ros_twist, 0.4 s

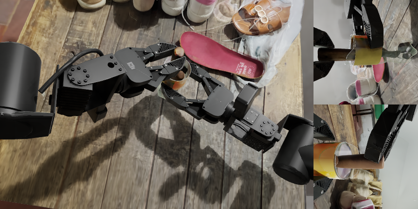R 445 -24 114, 48 86 -16, 88 -48 0, 65. L 443 -16 204, 63 -66 -41, 72 69 0, 26. Camera 153 28 710, 33 -4 -94, 15 -98 9

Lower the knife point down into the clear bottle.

right_twist: {linear: {x: 0.000, y: 0.000, z: 0.000}, angular: {x: 0.00, y: 0.00, z: 0.00}}
right_gripper: {position: 0.060}
left_twist: {linear: {x: 0.000, y: -0.001, z: -0.020}, angular: {x: 0.00, y: 0.00, z: 0.00}}
left_gripper: {position: 0.007}
